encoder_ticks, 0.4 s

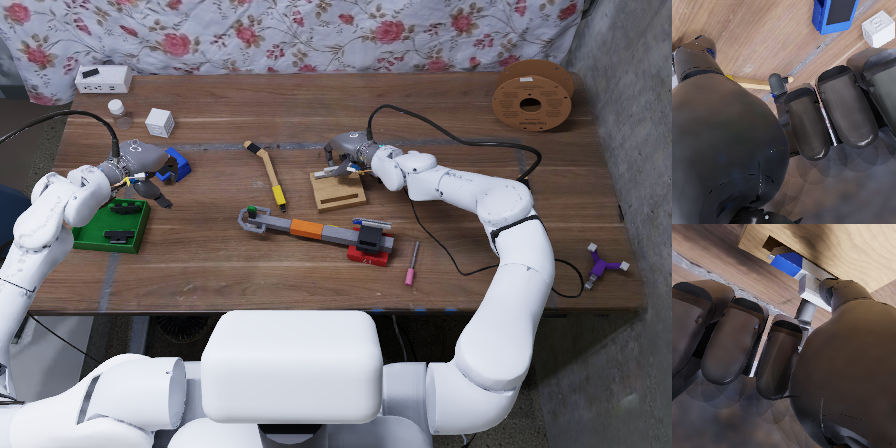R joints 24 -29 -120 -67 18 1 -7, 679 -18 50, 0 26 -97, -99 -12 -4, 6, tips -47 -156 230, -47 -170 230, -23 -145 131, -4 -146 130, 13 -153 123. L joints 73 68 -20 -120 22 -4 -40, 495 327 227, 0 -1 -100, 100 2 0, 57, tips -67 140 220, -67 207 219, -29 158 121, -10 158 117, 5 162 110. Camera -166 -42 1252, 50 1 -87, 1 -100 0
2319,1719,681,1285,2256,2064,1965,6,-47,-156,230,-47,-170,230,-23,-145,131,-4,-146,130,13,-153,123,2878,2824,1818,677,2304,2005,1595,57,-67,140,220,-67,207,219,-29,158,121,-10,158,117,5,162,110

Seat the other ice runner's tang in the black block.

2365,1687,680,1219,2264,2035,1979,0,-47,-156,230,-47,-170,230,-23,-145,131,-4,-146,130,13,-153,123,2878,2824,1818,677,2304,2005,1595,60,-67,140,220,-67,207,219,-29,158,121,-10,158,117,5,162,110
